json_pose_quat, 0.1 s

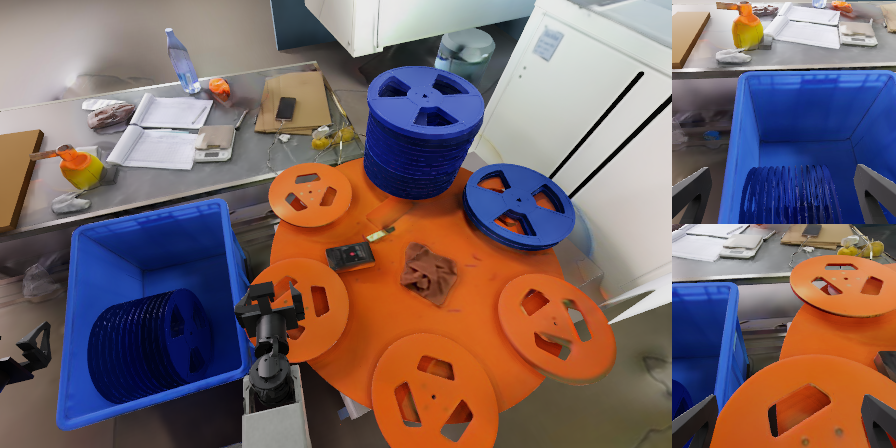R 442 -244 165, 93 0 -37, -1 -100 -1, 89. L 449 250 184, 94 1 -35, 2 -100 0, 89. Base. Camera 160 -325 812, 55 -13 -83, -22 -98 1
{"right": {"position": [0.442, -0.244, 0.165], "rotation": [0.001, -0.829, 0.005, -0.559], "gripper": 0.089}, "left": {"position": [0.449, 0.250, 0.184], "rotation": [0.002, -0.821, -0.008, -0.571], "gripper": 0.089}, "base": [0.000, 0.000, 0.000]}

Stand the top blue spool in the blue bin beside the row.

{"base": [0.007, 0.002, 0.005]}
